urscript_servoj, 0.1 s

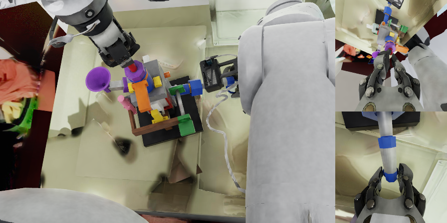R joints 6 -91 -97 -50 -15 -34 -43, 455 -135 12, -12 48 -87, 97 26 1, 41. L joints -40 -74 25 -93 -39 14 -71, 368 17 334, -5 -6 -100, -75 -65 7, 0. Camera 105 -205 847, 31 25 -92, 11 -97 -23
servoj([0.0969, -1.5927, -1.6887, -0.8776, -0.2612, -0.5998, -0.7430]) # right
rq_move(169) # right
servoj([-0.6952, -1.2882, 0.4343, -1.6258, -0.6870, 0.2475, -1.2333]) # left
rq_move(255) # left

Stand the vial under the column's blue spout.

servoj([0.0808, -1.6016, -1.6827, -0.8597, -0.2502, -0.6053, -0.7296]) # right
rq_move(255) # right
